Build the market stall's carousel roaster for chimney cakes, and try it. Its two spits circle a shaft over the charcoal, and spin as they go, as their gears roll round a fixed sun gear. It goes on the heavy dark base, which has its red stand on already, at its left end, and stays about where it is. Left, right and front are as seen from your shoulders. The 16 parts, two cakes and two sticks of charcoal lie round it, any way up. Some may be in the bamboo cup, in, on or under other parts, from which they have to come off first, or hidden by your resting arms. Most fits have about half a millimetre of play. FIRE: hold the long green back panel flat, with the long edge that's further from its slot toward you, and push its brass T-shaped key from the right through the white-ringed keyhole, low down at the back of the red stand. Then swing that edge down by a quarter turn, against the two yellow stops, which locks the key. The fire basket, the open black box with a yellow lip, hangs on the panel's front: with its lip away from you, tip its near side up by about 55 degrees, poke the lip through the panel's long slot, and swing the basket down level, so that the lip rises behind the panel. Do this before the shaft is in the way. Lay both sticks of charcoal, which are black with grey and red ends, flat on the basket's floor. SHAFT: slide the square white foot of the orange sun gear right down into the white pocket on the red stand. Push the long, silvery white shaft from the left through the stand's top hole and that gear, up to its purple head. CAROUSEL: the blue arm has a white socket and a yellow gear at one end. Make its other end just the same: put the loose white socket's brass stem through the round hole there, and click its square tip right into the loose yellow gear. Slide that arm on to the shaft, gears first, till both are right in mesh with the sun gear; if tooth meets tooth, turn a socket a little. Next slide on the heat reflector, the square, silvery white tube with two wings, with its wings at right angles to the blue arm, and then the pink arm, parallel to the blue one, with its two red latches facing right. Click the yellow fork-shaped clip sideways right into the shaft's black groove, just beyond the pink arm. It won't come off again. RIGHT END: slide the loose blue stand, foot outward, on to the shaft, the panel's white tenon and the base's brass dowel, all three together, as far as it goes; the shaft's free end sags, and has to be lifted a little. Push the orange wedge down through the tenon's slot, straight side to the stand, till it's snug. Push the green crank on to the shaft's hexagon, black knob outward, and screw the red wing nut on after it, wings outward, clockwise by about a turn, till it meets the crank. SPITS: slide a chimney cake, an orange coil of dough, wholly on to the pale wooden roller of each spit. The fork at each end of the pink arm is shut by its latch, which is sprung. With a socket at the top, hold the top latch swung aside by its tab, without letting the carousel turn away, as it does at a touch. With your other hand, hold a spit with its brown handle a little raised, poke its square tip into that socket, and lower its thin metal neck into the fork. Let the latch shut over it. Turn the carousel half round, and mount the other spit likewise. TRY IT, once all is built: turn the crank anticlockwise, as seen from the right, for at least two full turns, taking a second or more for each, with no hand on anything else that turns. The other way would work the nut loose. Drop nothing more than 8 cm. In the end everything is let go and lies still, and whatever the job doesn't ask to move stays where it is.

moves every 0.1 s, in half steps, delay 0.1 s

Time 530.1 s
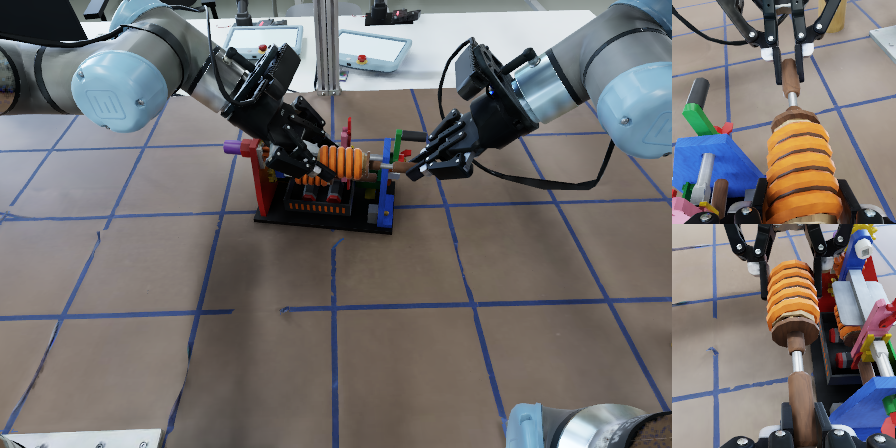C550 R526601359432572510514500599017 L498601363574566490480508402048

L508500500
L506500500
L506500498
L504500498
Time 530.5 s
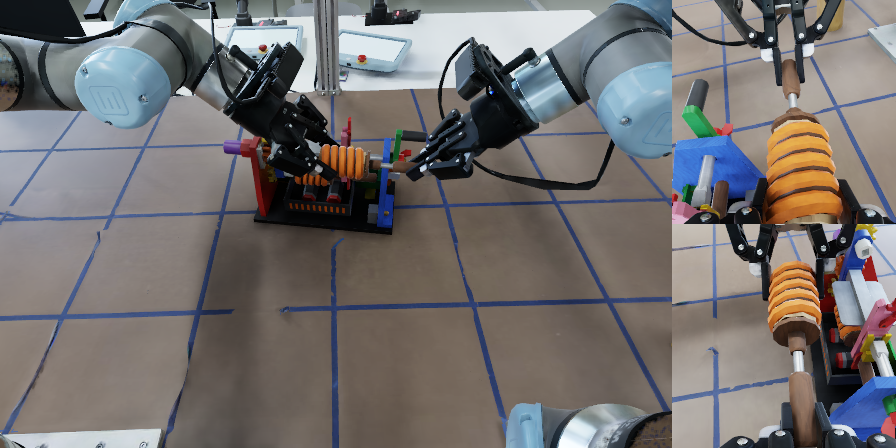C550 R526601359432572510514500599017 L498601364574567490479508403048

L504500498
L504500498
L504500498
L504500498500502500516
L504500498500502500516
L504500498500502500516
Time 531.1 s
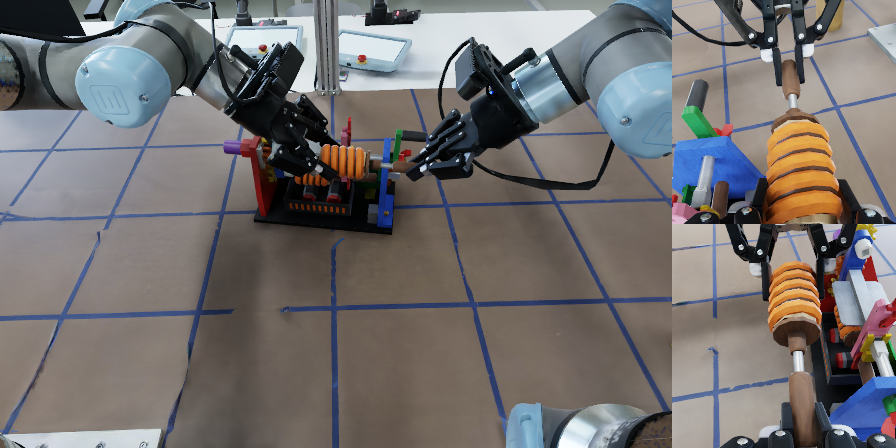C550 R526601359432572510514500599017 L499601364574567490479508403048

L504500498500502500516
L504500498500502500514
hold
L492488502
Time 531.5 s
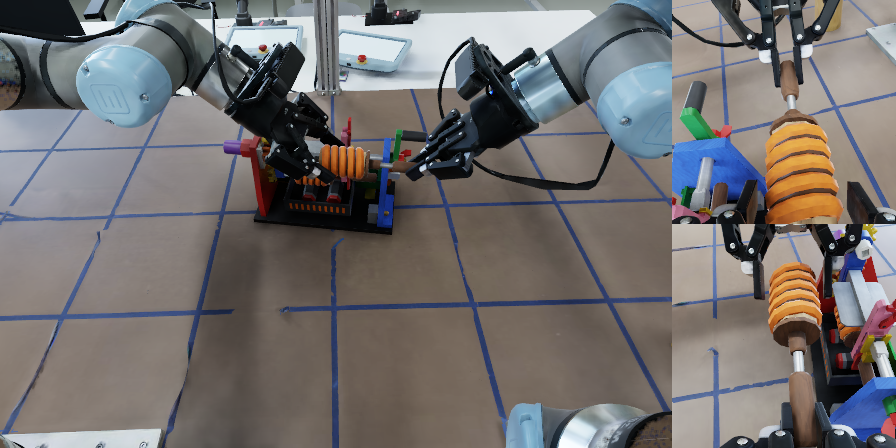C550 R526601359431572510514500599017 L499601363574567489478509403063

L480476502
L464456506
L450440510
L454440520500498504466
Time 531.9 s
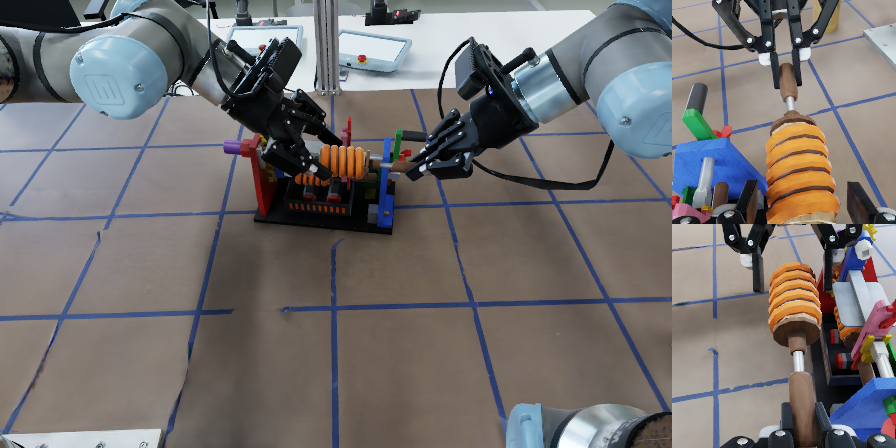C550 R526601359432572510514500599017 L497599364574567488477508403063

L462444530498498506466
L482458554496494512466
L499472576494494518490
L517484602492490526479
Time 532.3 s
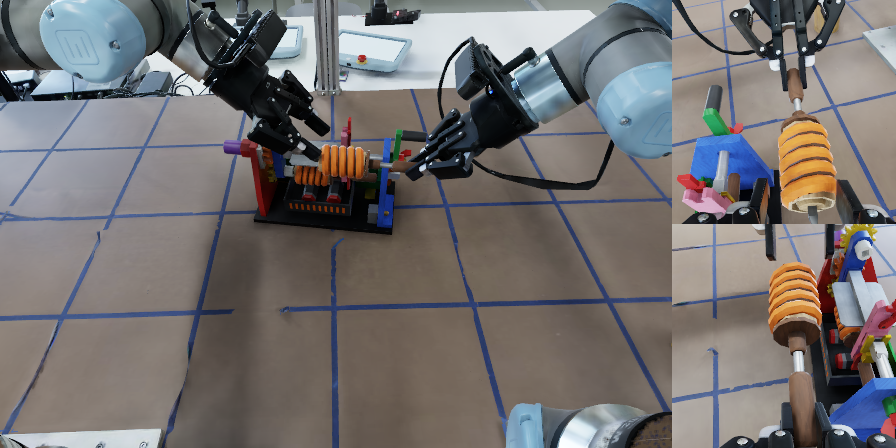C550 R526601359432572510514500599017 L493592367572568489478507403042

L529494620490490530495
L533498620492488530500
L533500614492490528500
L527500592494490524500
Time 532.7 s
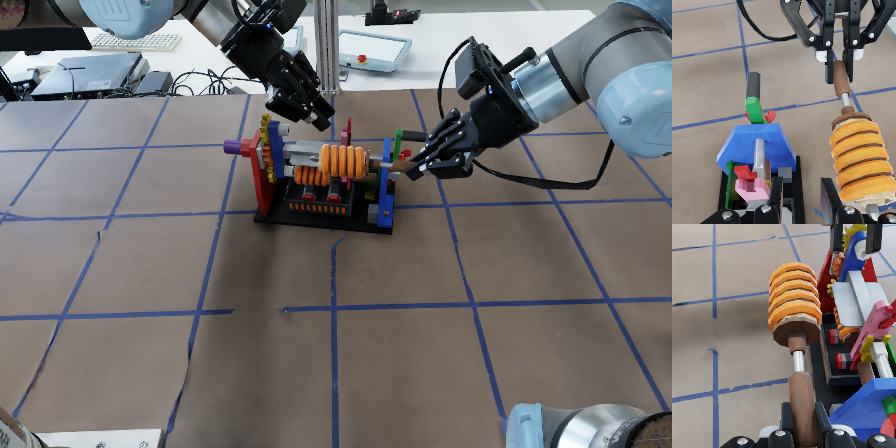C550 R526601359432572510514500599017 L495591380565576489481501402029

L521500570494492518500
L514500546496494512500
L508500528498496508500
L504500514
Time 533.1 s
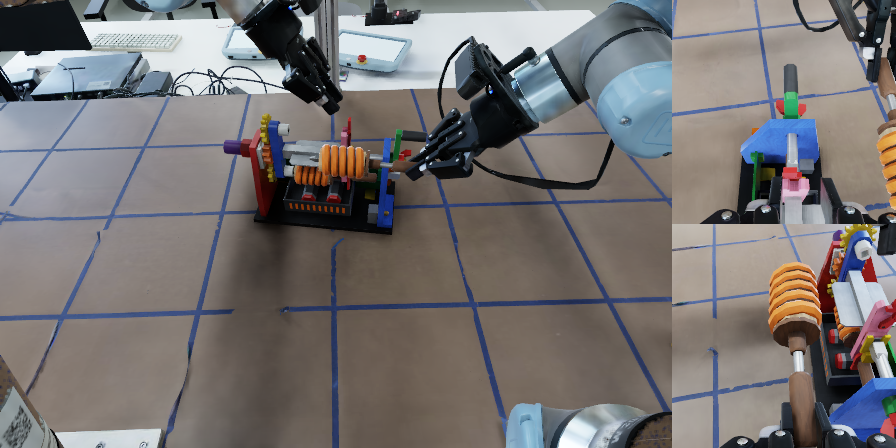C550 R526601359432572510514500599017 L498591390558581489485497401029

L502502508
L500502504
hold
hold
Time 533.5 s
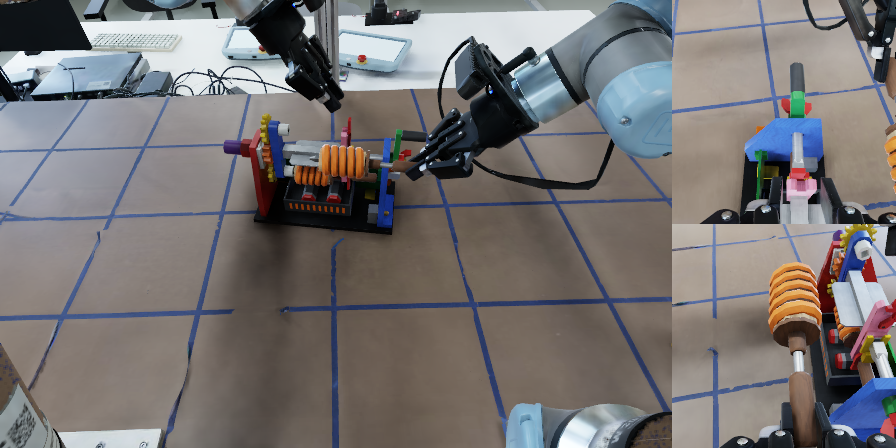C550 R526601359432572510514500599017 L499591391557581489485497401029

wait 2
L510514498
L518528496498502498500
L528542494
L532550492
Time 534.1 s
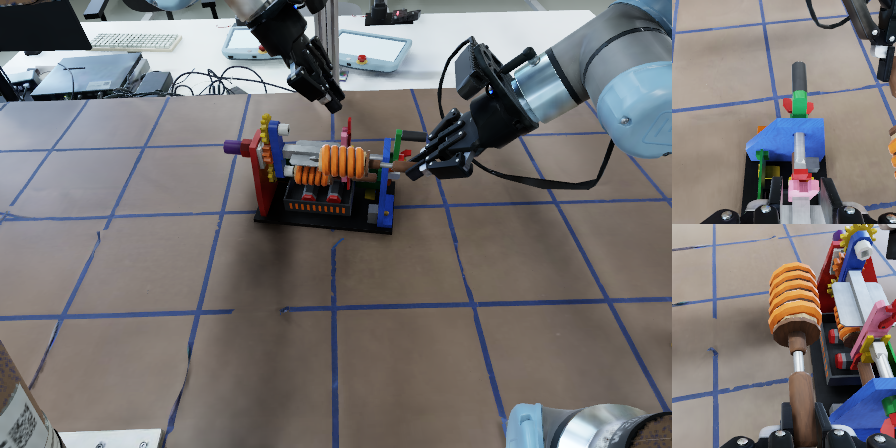C550 R526601359432572510514500599017 L499592391557581489485497401029

L532548492
L530544492
L522532494
L514522496
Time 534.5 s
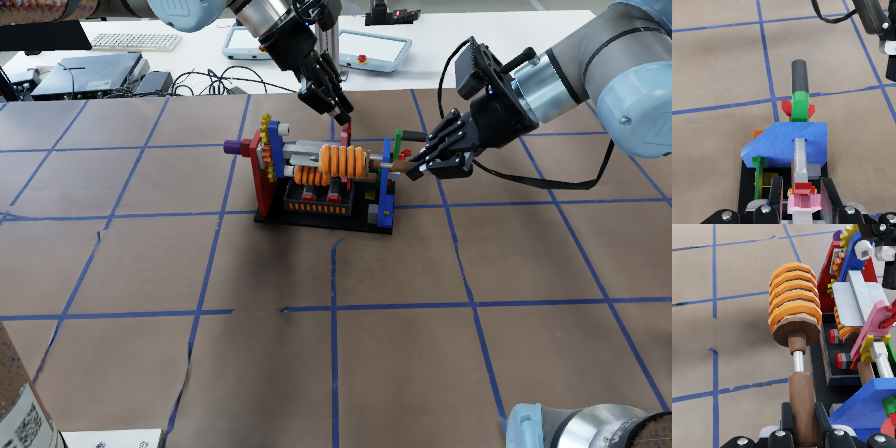C550 R526601359432572510514500599017 L503598390558581488485497401029

L508512496500500500470
L504506496500500500470
L502504498500500500470
hold
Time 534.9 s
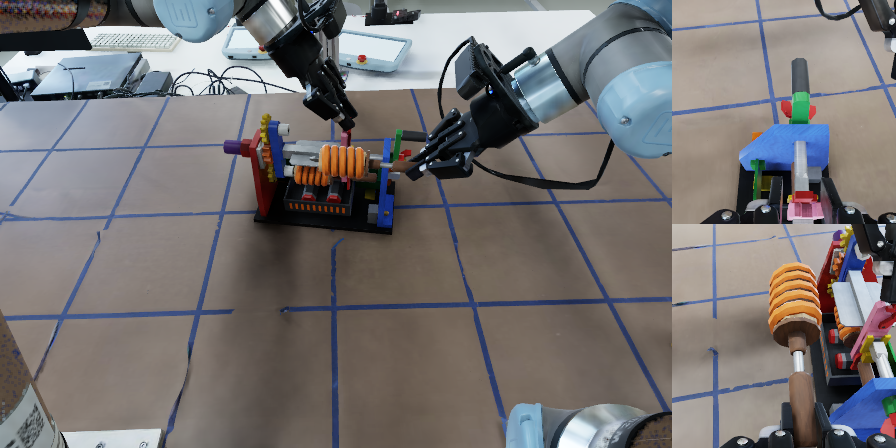C550 R526601359432572510514500599017 L504600390558581488485497401023

L500500500500500500483
L498498500500500500488
L498498500500500500488
L498498500500500500488
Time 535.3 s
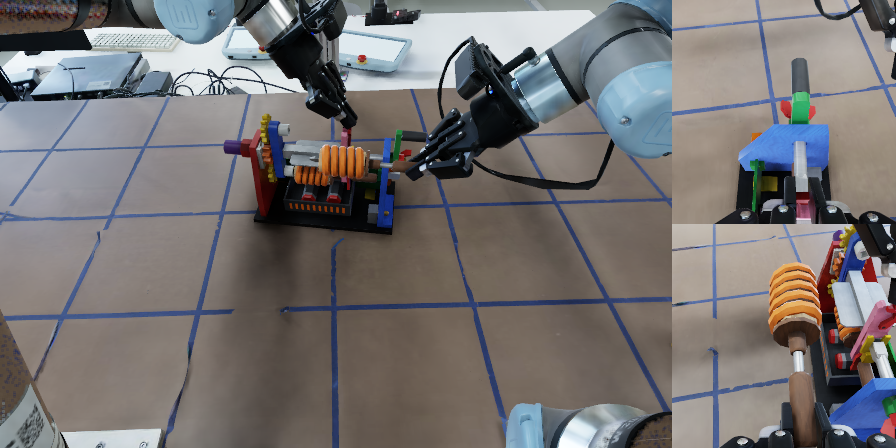C550 R526601359432572510514500599017 L505600390558581488485497401012

hold
L498500490502500500490
L496500482506500498490
L494504472510500498490
L494508466514500498490
L492512466514500498490
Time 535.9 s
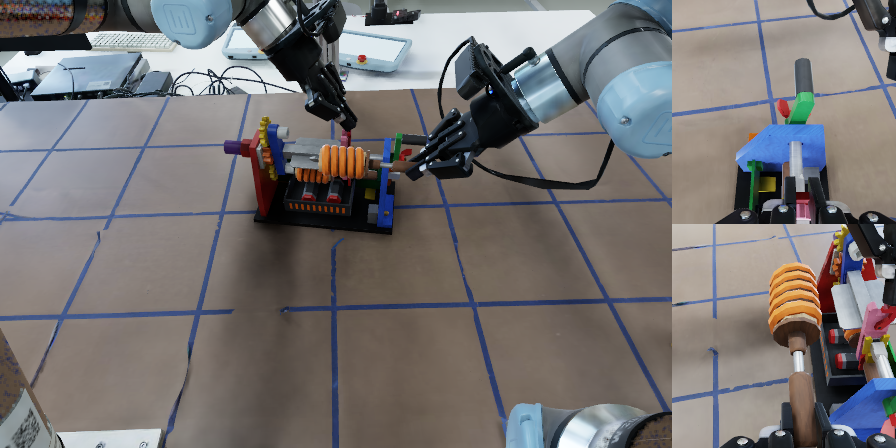C550 R526601359432572510514500599017 L504600388558581490485499401012

L492514468514500498490
L494512478510500498490
L496508486506500500490
L498502492
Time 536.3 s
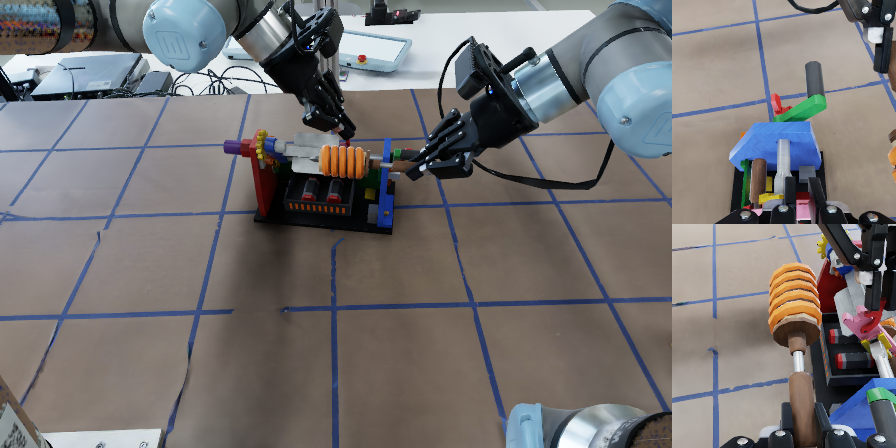C550 R526601359432572510514500599017 L504602384559581494484504401012

hold
hold
hold
hold
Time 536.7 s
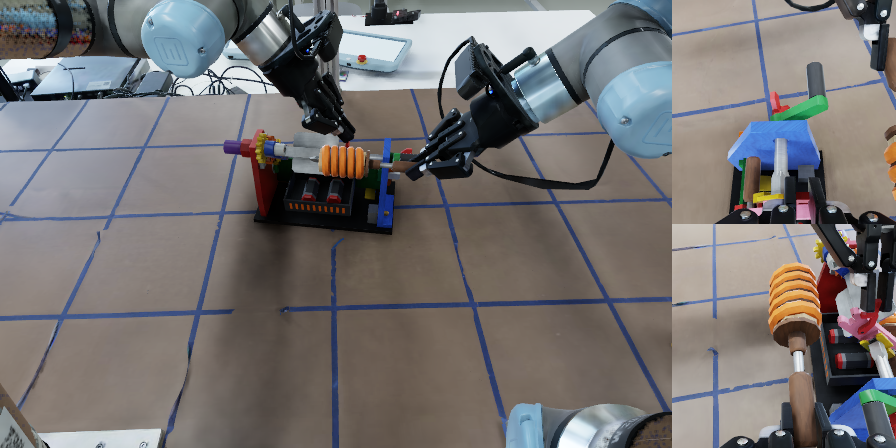C550 R526601359432572510514500599017 L503602384559581495485505401012

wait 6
R492500502506504496490
R484500502514508490490
R466498506532516478490
R450496508550524466490
R436494509562530458490
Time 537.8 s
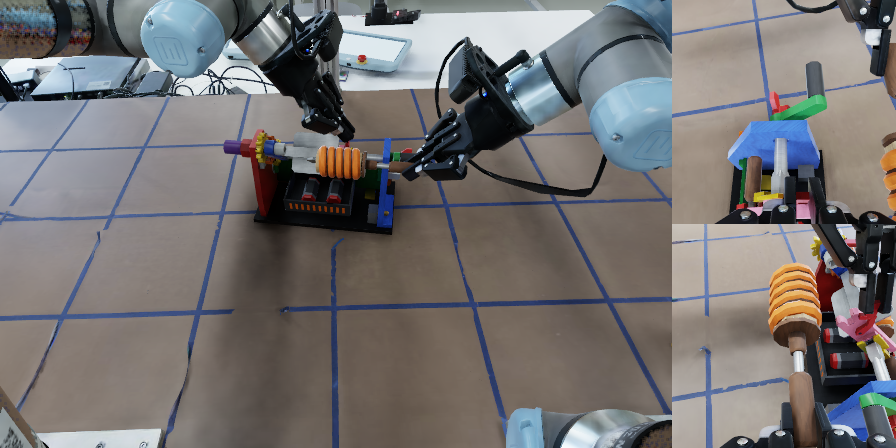C550 R523601360437575518518491598017 L503602384559581495485505401012

R428490511572534455490
R432486513568534459490
R438486516564532463490
R454494524550524472490
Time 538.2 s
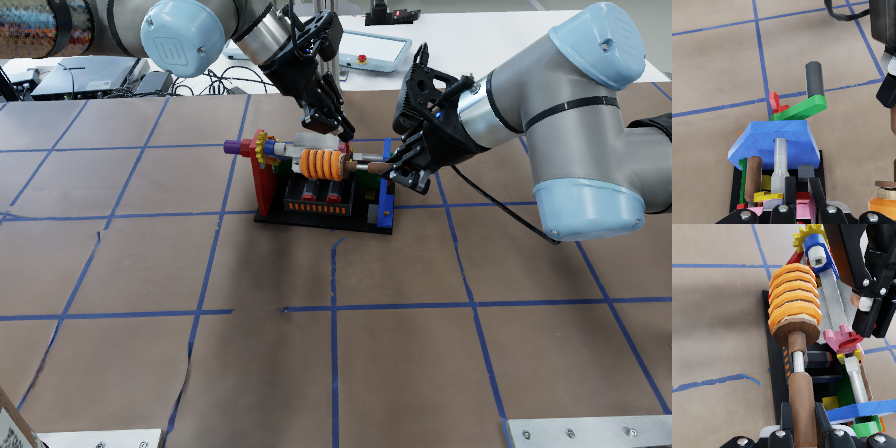C550 R516602361454578543524464590017 L503602384559581495485505401012

R468502530538518480490
R484510534524512488490
R494516534514506494490
R498514526506504496490
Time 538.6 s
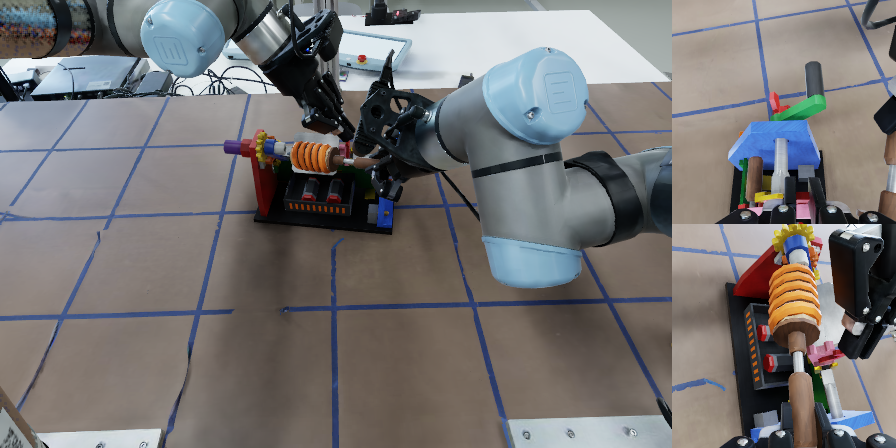C550 R512602364465572560527447580017 L503602384559581495485505401012

R500508518
R500504512
R500500508
R500498504
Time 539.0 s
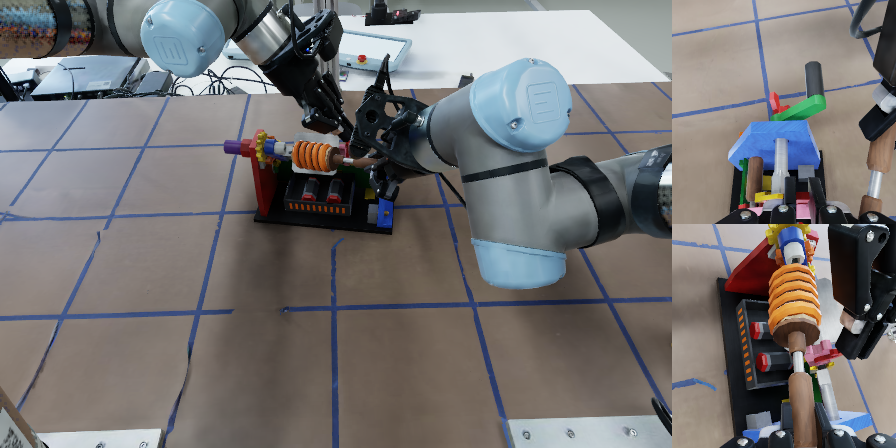C550 R512603367467572561527445579017 L504602384559581495485505401012

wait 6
R498498502496500504490
R496496504492500508490
R492498508492498508490
R488500512494498508490
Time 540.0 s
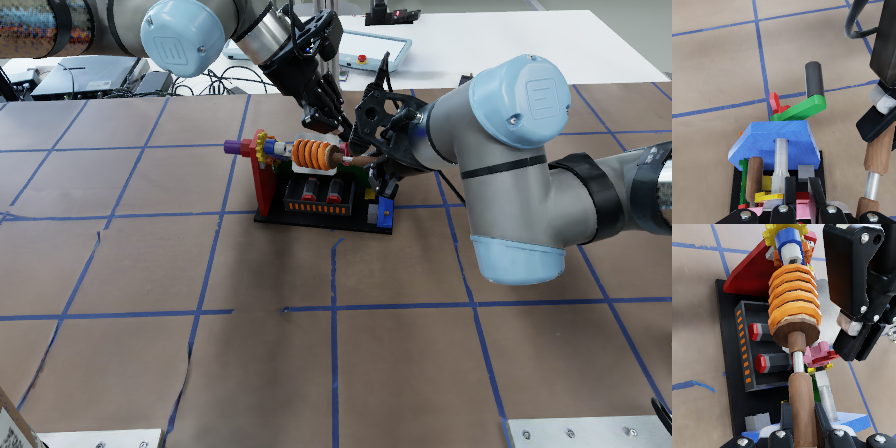C550 R511603367466572560528446580017 L504602384559581495485505401012

R490504516496494508490
R490508520498490506490
R494512524500486508490
R496512526502484508490
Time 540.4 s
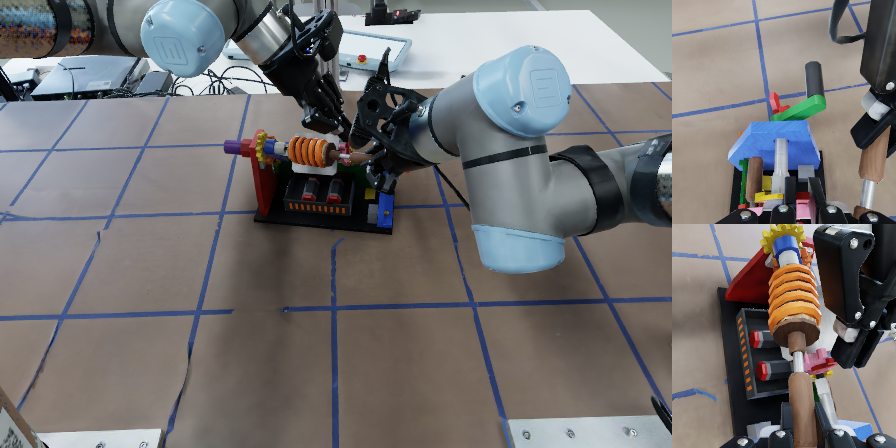C550 R510603369462572558528449581017 L504602384559581495485505401012

R498512528502482508490
R498512528502482508490
R498512526500482508490
R498512524500482508490
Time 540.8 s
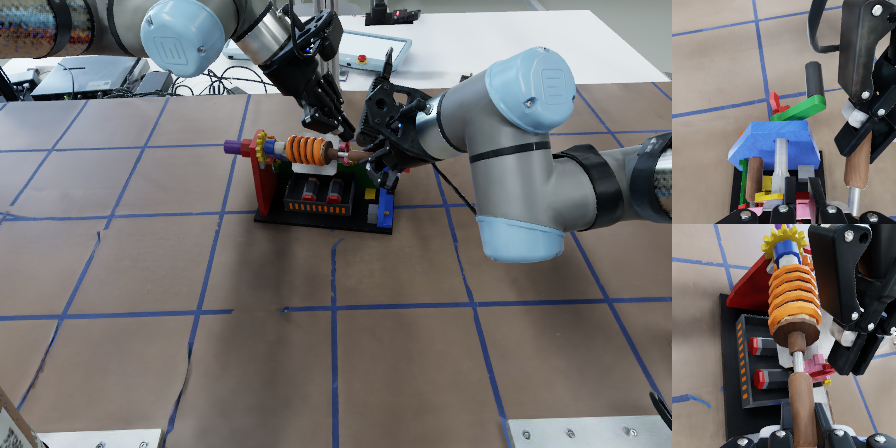C550 R509604372456570556524449583017 L504602384559581495485505401012

R498508518500486506490
R500506512500490504490
R500504506
R500502504
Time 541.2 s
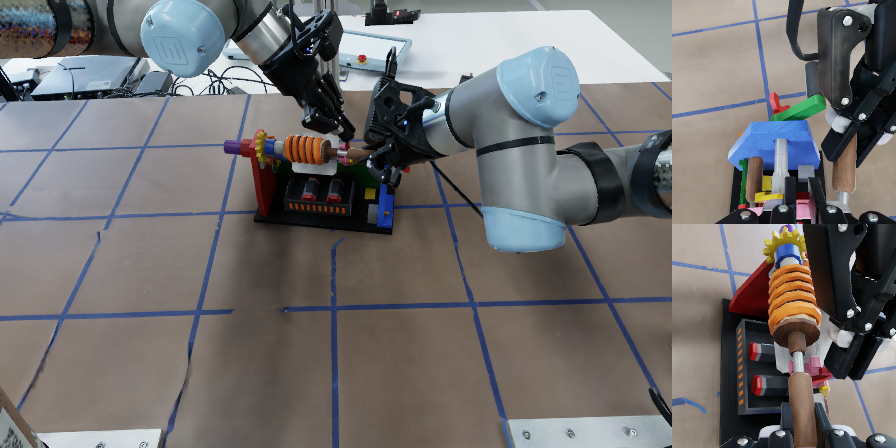C550 R509605375451569553520450584017 L504602384559581495485505401012

hold
hold
hold
hold
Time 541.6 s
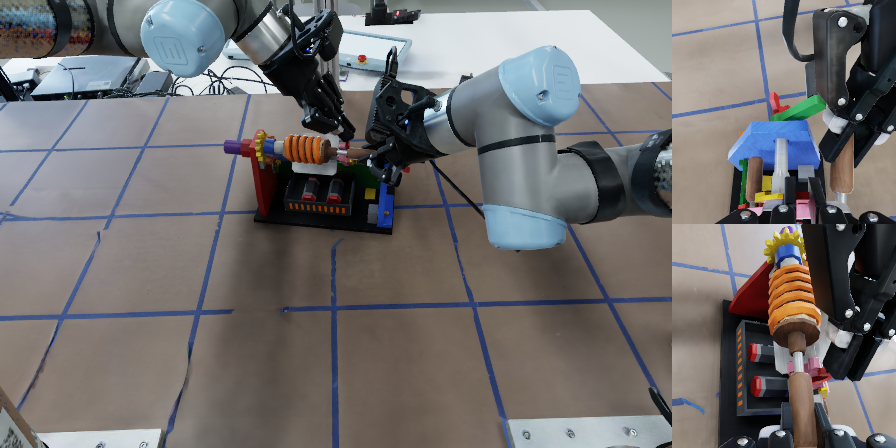C550 R509605375450569553519450584017 L504602384559581495485505401012

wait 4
R500502504500496502490
R500506510500492504490
R502510516500488506490
R502512520500486510490
R504516522502484512490
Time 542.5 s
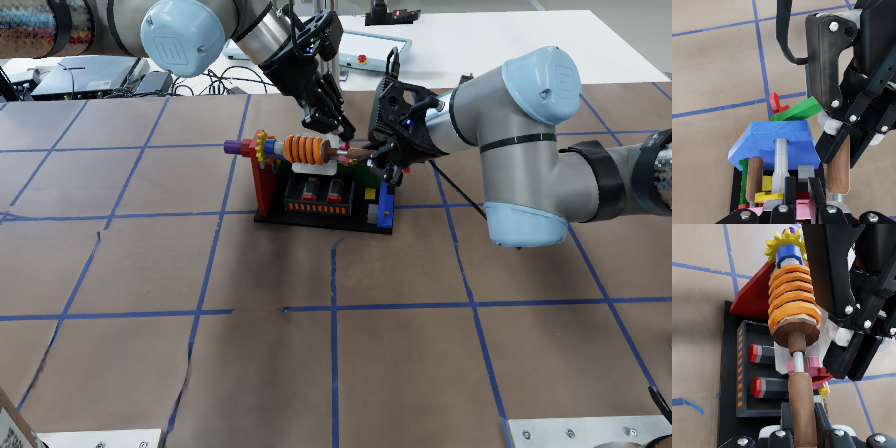C550 R509606376448568551518450585017 L504602384559581495485505401012

R504516522502484514490
R504516520502484514490
R502514518502486512490
R502510512502490510490
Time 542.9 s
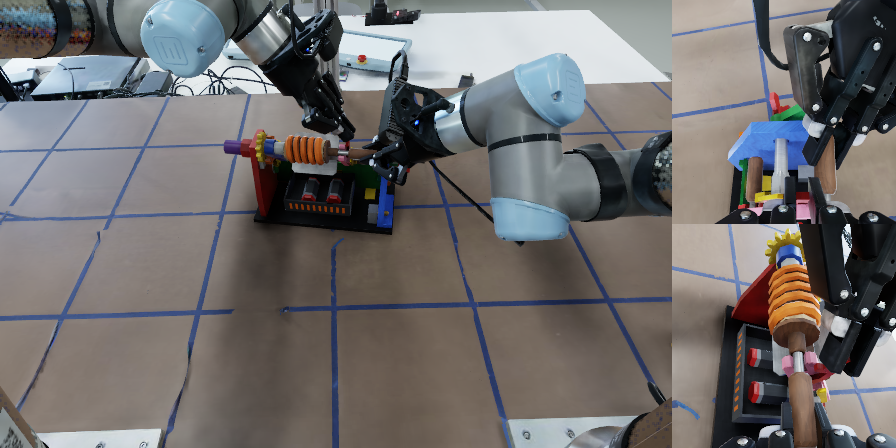C550 R510609379440565547514451586017 L504602384559581495485505401012

R502506508502494506490
R500504506
R500502502
hold
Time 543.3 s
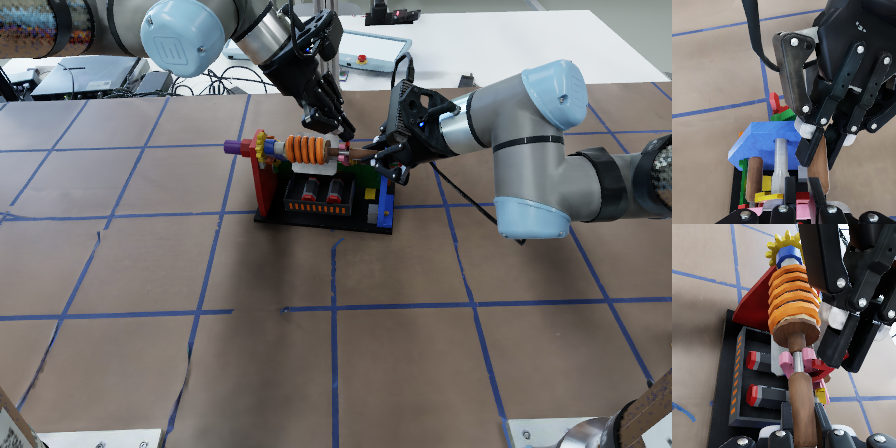C550 R510609380438563546514451586017 L504602384559581495485505401012

hold
hold
hold
hold
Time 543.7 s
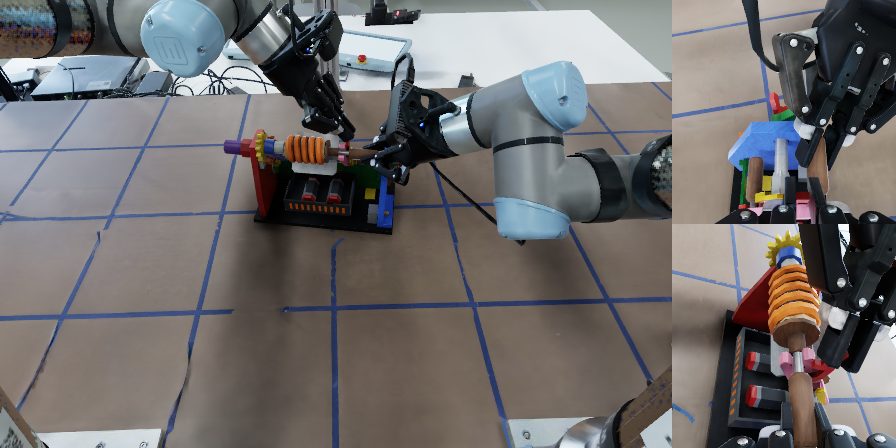C550 R510609380437563546513451586017 L504602384559581495485505401012

R500500500500500500514
R500500500500500500514
R500500500500500500514
R500500500500500500514
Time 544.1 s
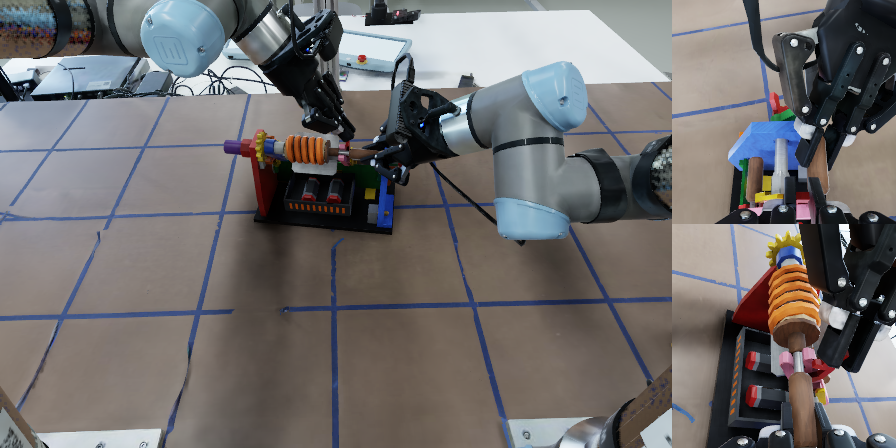C550 R510609380437563546513451586020 L504602384559581495485505401012

R500500500500500500509
hold
R512488492
R522478484
R538460472
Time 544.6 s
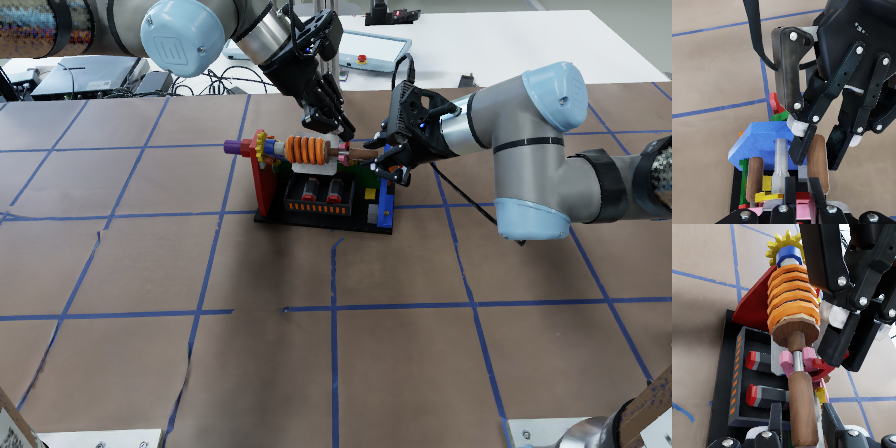C550 R510609379437563546513451586031 L504602384559581495485505401012

R552448462
R560452462496498510505
R562458466492494520505
R570478477484490540505
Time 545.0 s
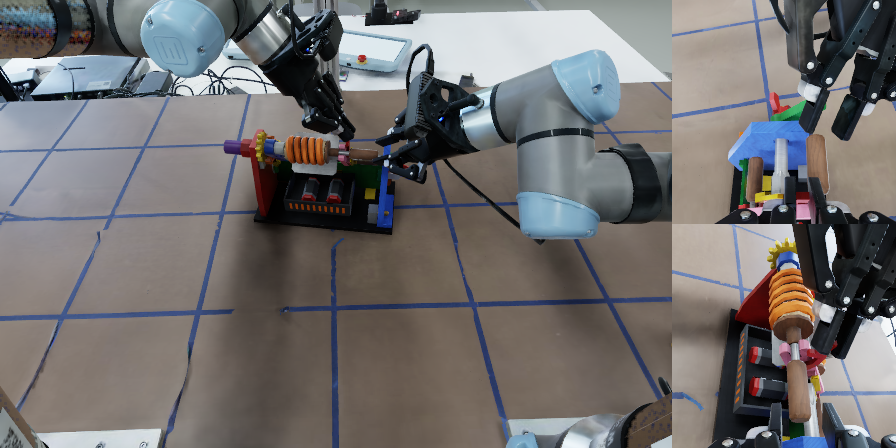C550 R516604376437562545514451586031 L504602384559581495485505401012

R574492485476486558505
R584504493467482576500
R584510497467480580500
R576506501471484574500
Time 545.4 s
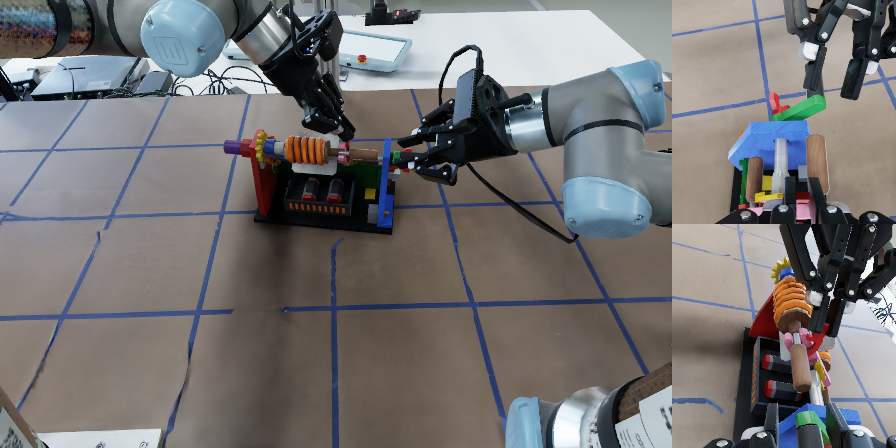C550 R524604373422553535516463592036 L504602384559581495485505401012

R570504507473488568500
R560500506480492560500
R558504506478490558500
R554500504480492552500
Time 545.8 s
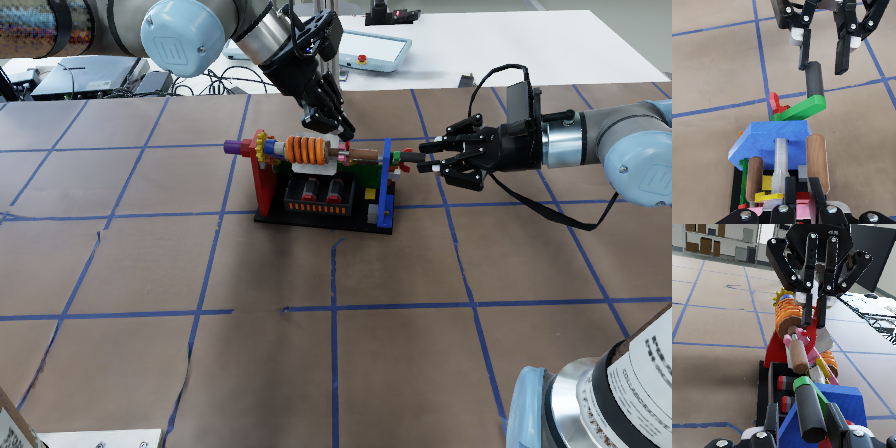C550 R532605373408532524518479596036 L503602384559581495485505401012

R554502504480490552500
R556502502478490554500
R552500502480490550500
R546500502482492544500
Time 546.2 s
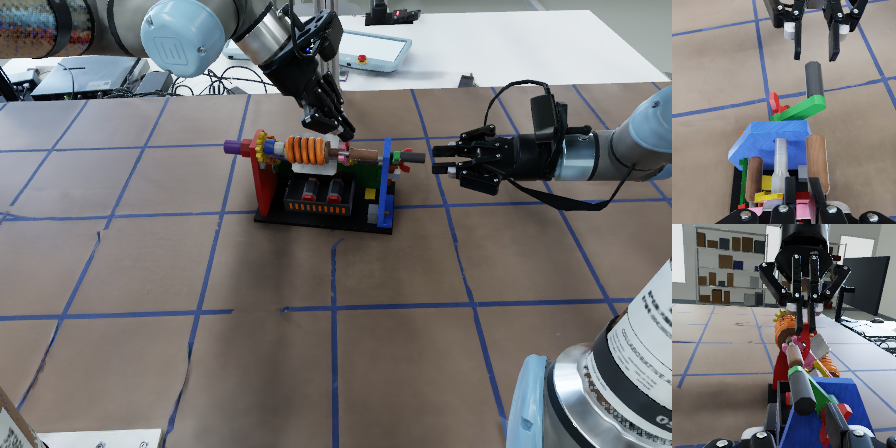C550 R538607373403516518517491598036 L503602384559581495485505401012

R534496502488494534500
R522496504492496522500
R512496502496498512500
R506498502498500506500
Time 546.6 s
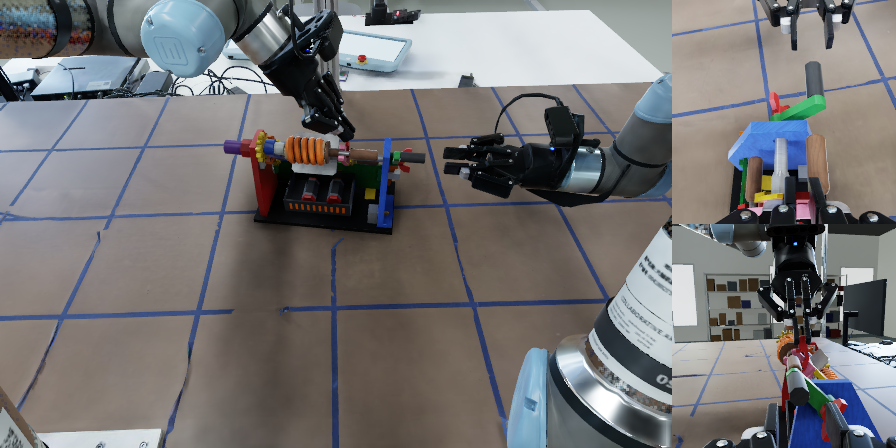C550 R543607373401502515515499599036 L503602384559581495485505401012

R504498502
hold
hold
hold
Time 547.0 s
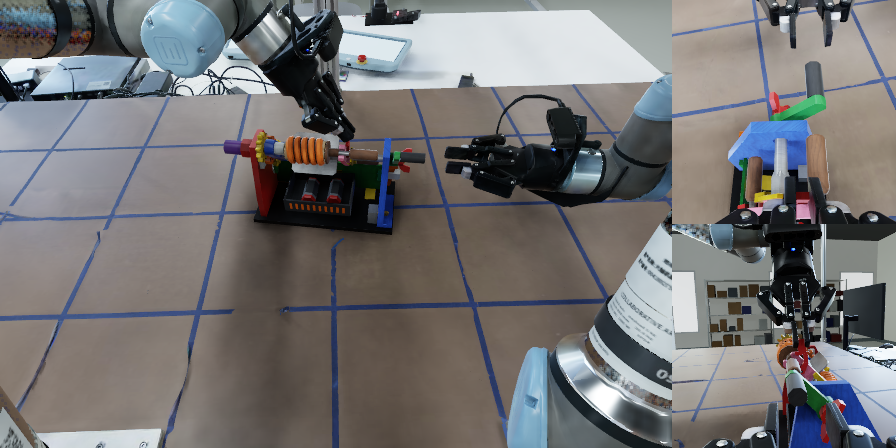C550 R543606374401500515515500599036 L503602384559581495485505401012

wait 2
R484502504
R468504506500498498500
R450504510
R438506512
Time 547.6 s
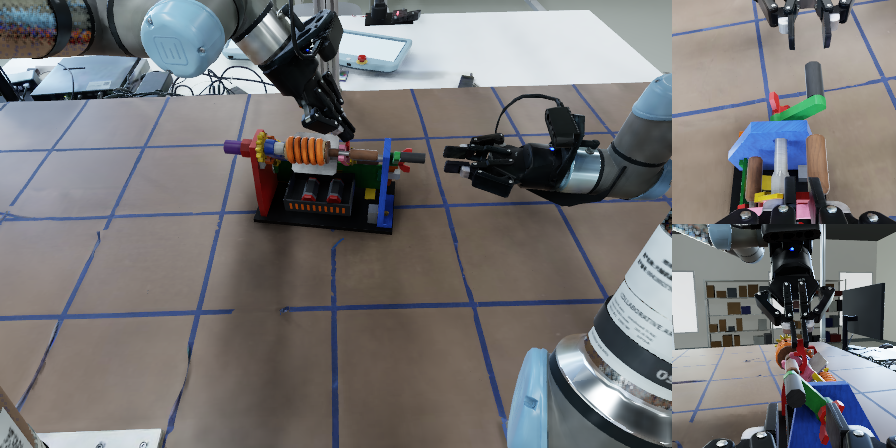C550 R542607374401500515515500599036 L503602384559581495485505401012

R436504511
R436504509
R444502508
R450502506
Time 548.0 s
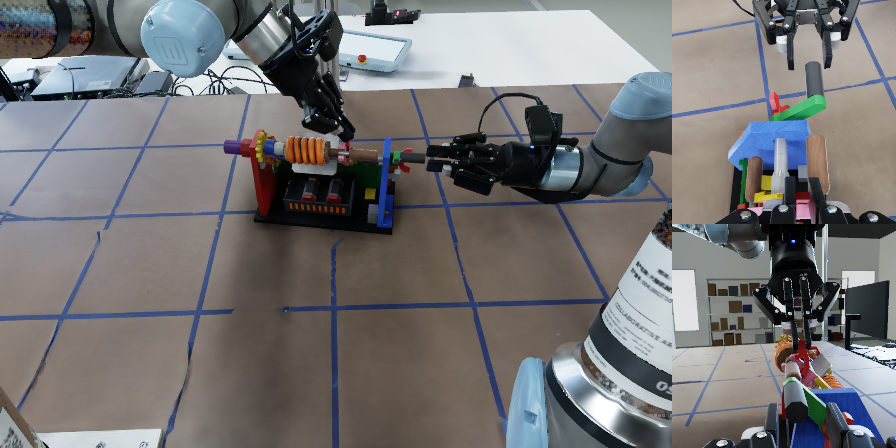C550 R535607376401501514514500599036 L503602384559581495485505401012

R466502504
R478502502
R488502502500498500464
R494500500500498500464
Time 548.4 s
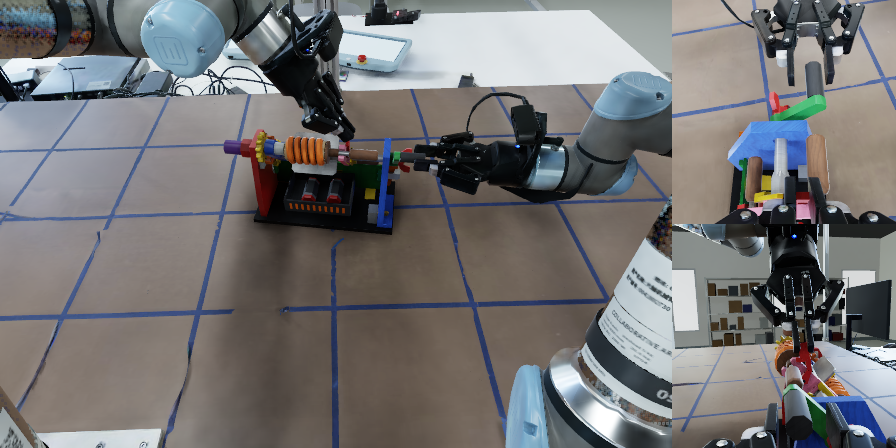C550 R530607376401501514514500599036 L503602384559581495485505401012

R496500500500498500464
hold
R498500500500500500477
R500500500500500500483
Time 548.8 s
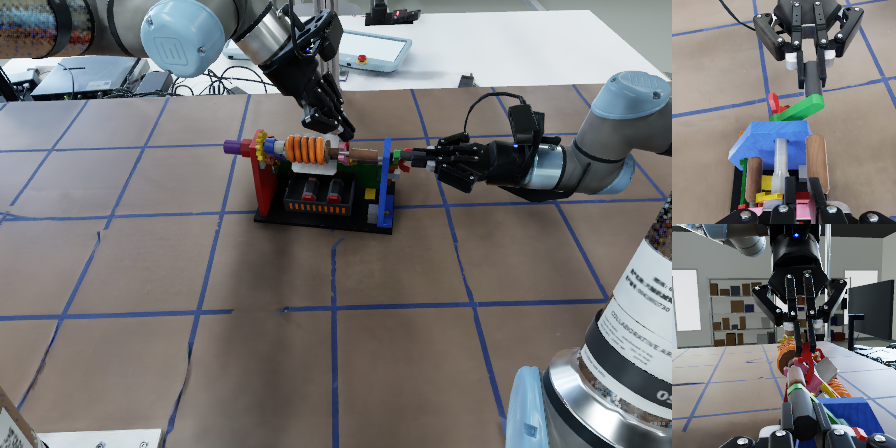C550 R529607376401501513513500599017 L503602384559581495485505401012

R500500500500500500483
R500500500500500500483
L500500500500500500514
L500500500500500500508
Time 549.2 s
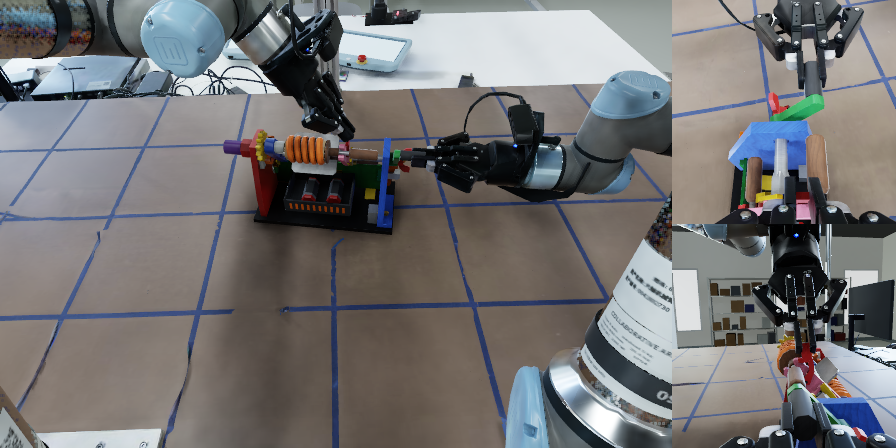C550 R529607376401501513513500599017 L503602384559581495485505401012

L500500500500500500508
L500500500500500500508
hold
hold
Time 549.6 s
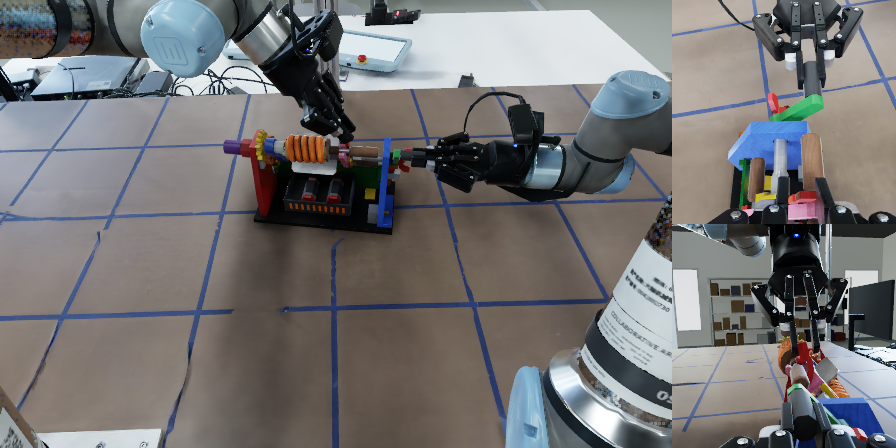C550 R529607376401501513513500599017 L503602384559581495485505401020

L500488500
L500474500
L492456502
L484438504
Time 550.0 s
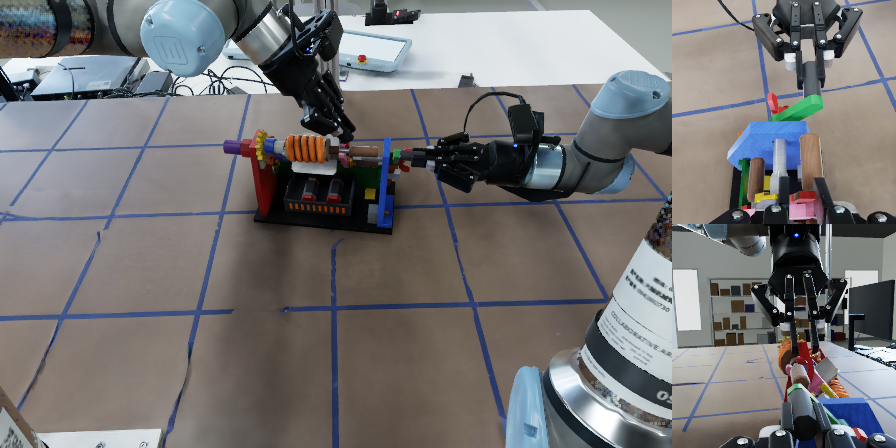C550 R529607376401501513513500599017 L503601384559581494485504401019

L460412506
L438392508
L420376507
L410366507
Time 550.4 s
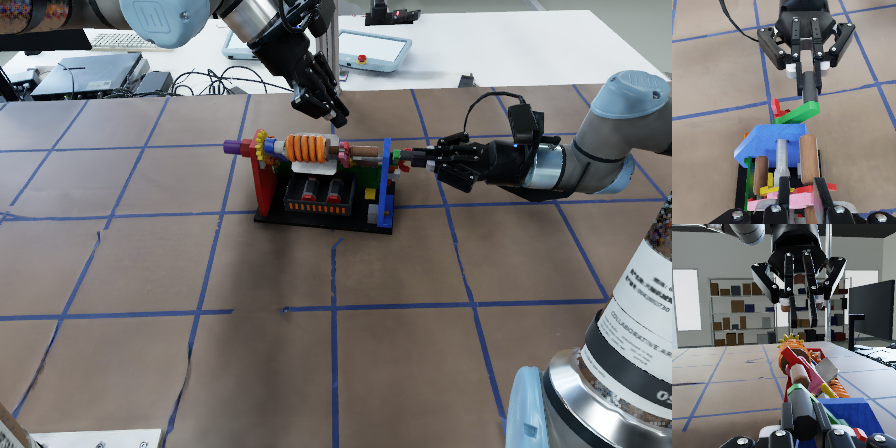C550 R529607376401501513513500599017 L500592384559581494485504401019

L414374505
L420386505
L436408503
L450428504
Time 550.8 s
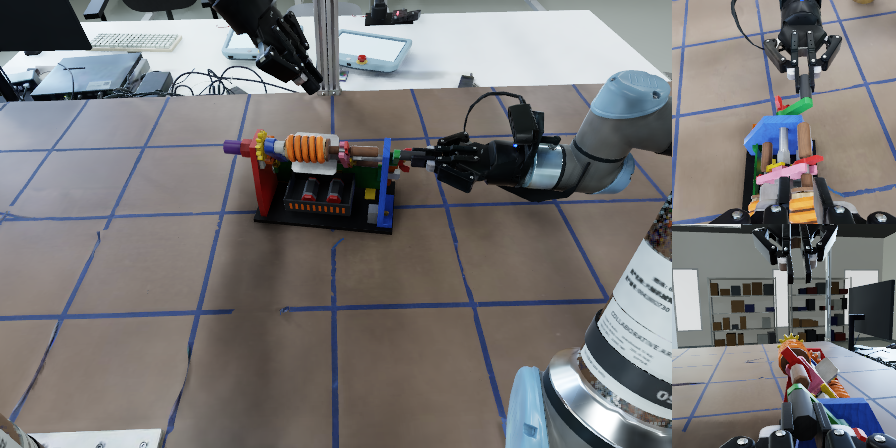C550 R529607376401501513513500599017 L489578385559581494485504401019

L466450502
L480468502
L488480500
L494488500
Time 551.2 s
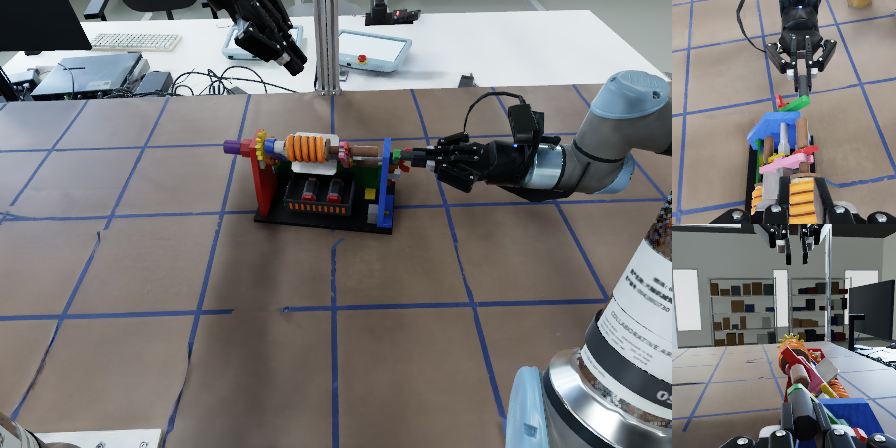C550 R529607376401501513513500599017 L485571385559581494485504401019

L496492500
L498494500
L498494500
hold
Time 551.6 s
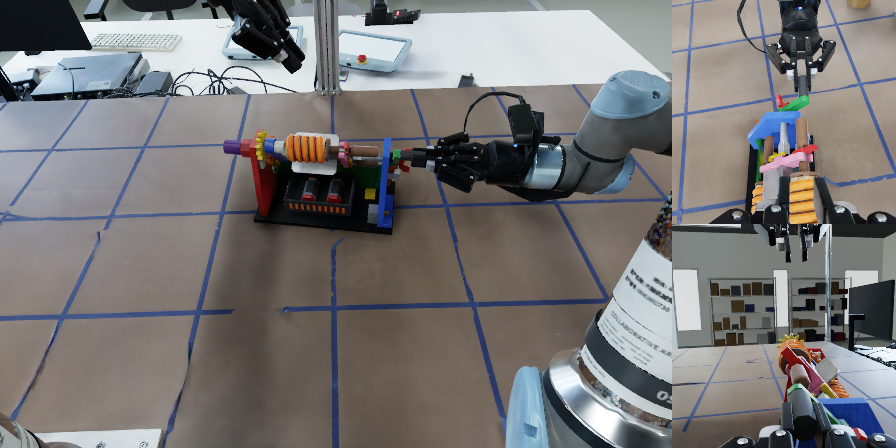C550 R529607376401501513513500599017 L484571385559581495485505401019

hold
hold
hold
hold
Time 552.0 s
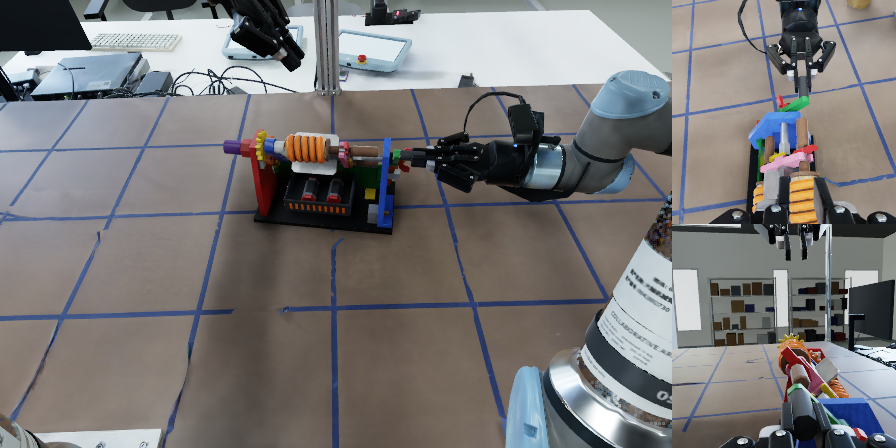C550 R529607376401501513513500599017 L484570385559581495485505401019

hold
R500506494
R500512486
R500526476
R498540468
R500558468
R500572472
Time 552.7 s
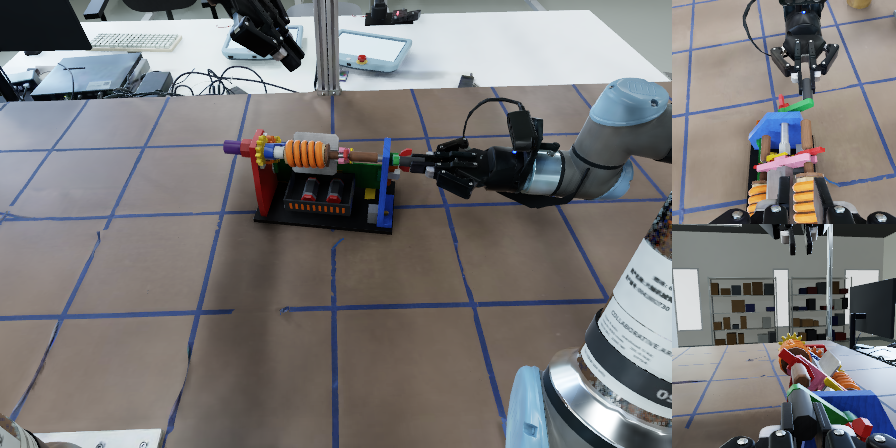C550 R529610373401501513513500599017 L484570385559581495485505401019

R502584486
R504590500
R506588520
R508584538
